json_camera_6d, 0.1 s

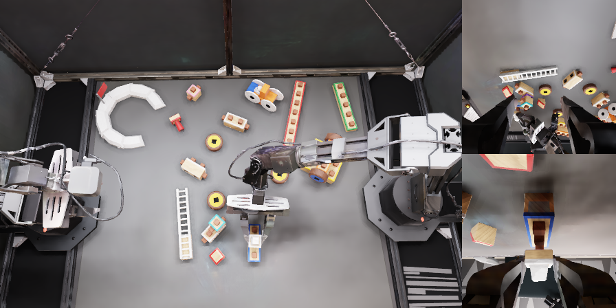R 61 212 829, -3 89 46, 100 4 -2, 30. L -287 89 704, 41 28 87, -2 -95 32, 51. Camera 925, -1 -31 -95
{"right": {"position": [0.061, 0.212, 0.829], "rotation": [0.033, -0.455, 0.890, 0.999, 0.040, -0.016], "gripper": 0.030}, "left": {"position": [-0.287, 0.089, 0.704], "rotation": [-0.912, 0.146, 0.384, -0.018, -0.948, 0.318], "gripper": 0.051}}

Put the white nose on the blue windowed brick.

{"right": {"position": [0.056, 0.214, 0.823], "rotation": [0.004, -0.447, 0.895, 0.999, 0.033, 0.012], "gripper": 0.000}, "left": {"position": [-0.287, 0.089, 0.704], "rotation": [-0.912, 0.146, 0.383, -0.019, -0.948, 0.317], "gripper": 0.051}}
